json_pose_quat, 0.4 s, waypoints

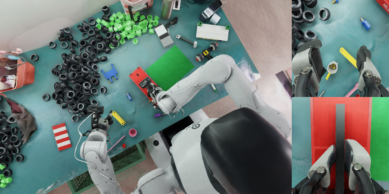R 381 59 83, 55 16 -82, 24 -97 -3, 13. L 366 341 258, 56 -32 -77, -50 -87 0, 49. Camera 296 130 1265, 4 -2 -100, -48 -88 0
{"right": {"position": [0.381, 0.059, 0.083], "rotation": [0.051, -0.947, -0.111, -0.297], "gripper": 0.013}, "left": {"position": [0.366, 0.341, 0.258], "rotation": [0.088, 0.907, -0.244, 0.331], "gripper": 0.049}}

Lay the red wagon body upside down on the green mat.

{"right": {"position": [0.387, 0.057, 0.071], "rotation": [0.046, -0.943, -0.121, -0.307], "gripper": 0.000}, "left": {"gripper": 0.050}}
